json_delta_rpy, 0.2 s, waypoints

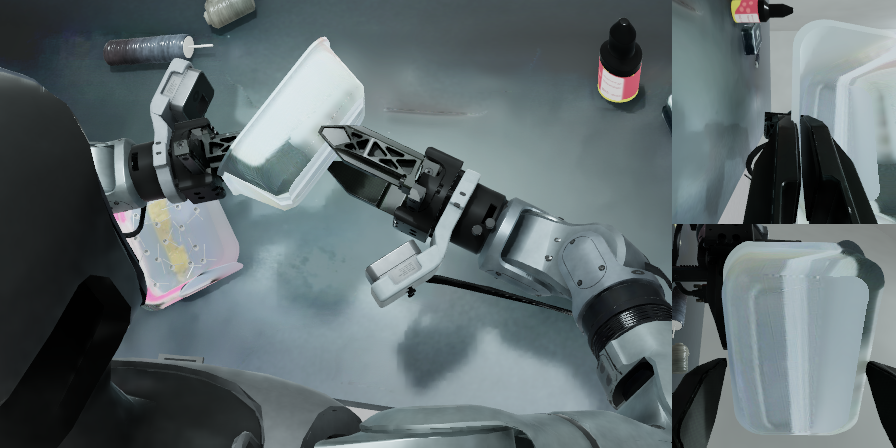R 256 -19 145, 33 91 24, -11 -21 97, 77. L 278 33 113, 26 -96 -3, -4 -4 100, 2. Camera -17 -195 715, 34 27 -90, 14 -96 -23

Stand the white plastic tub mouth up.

{"right": {"position": {"x": 0.1, "y": -0.1, "z": 0.1}, "grip": 0.75}, "left": {"position": {"x": 0.1, "y": -0.1, "z": 0.4}, "rotation": {"roll": 0.0, "pitch": -0.2, "yaw": 0.0}, "grip": 0.00}}
